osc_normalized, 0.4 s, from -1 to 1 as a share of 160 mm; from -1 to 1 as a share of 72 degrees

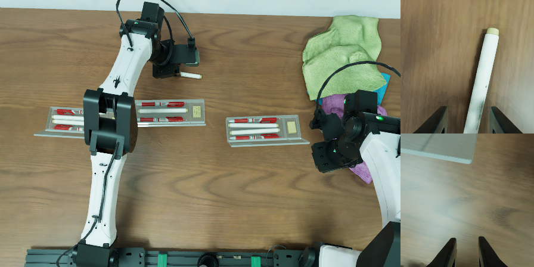R 243 -274 113, 1 6 -100, 23 -97 -6, 16. L 541 97 29, 14 -41 -90, -99 -6 -12, 34. Camera 37 40 930, 32 -2 -95, 1 -100 2

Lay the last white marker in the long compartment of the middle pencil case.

[0.000, 0.000, 0.000, 0.000, 0.000, 0.000, 0.66, -0.006, -0.013, -0.003, -0.001, 0.003, 0.000, 0.24]
